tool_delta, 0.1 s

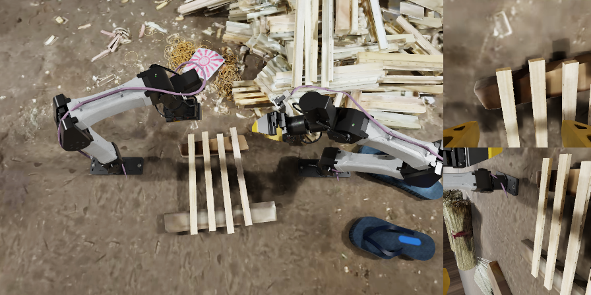R 127 764 275, -86 51 1, 51 85 11, 94. L -113 840 352, 18 98 3, 98 -18 1, 57. Camera 1031, 0 96 28, 100 0 0

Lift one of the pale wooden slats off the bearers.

R481475518518501503500 L469506520507498496499
